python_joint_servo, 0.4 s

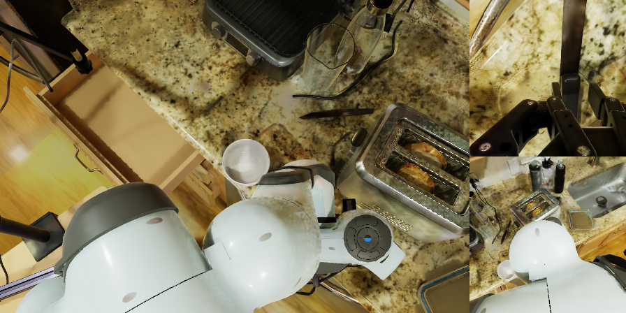R joints -5 17 -5 -142 28 172 -1, 503 -114 31, 21 1 -98, 57 81 13, 35. Camera 238 -47 1018, 17 22 -96, 79 -61 0
arm.servo_j([-0.086, 0.302, -0.088, -2.477, 0.493, 3.002, -0.025])
arm.gripper.move(0.035)

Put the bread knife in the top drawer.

arm.servo_j([-0.126, 0.352, -0.044, -2.451, 0.548, 3.043, -0.086])
arm.gripper.move(0.034)
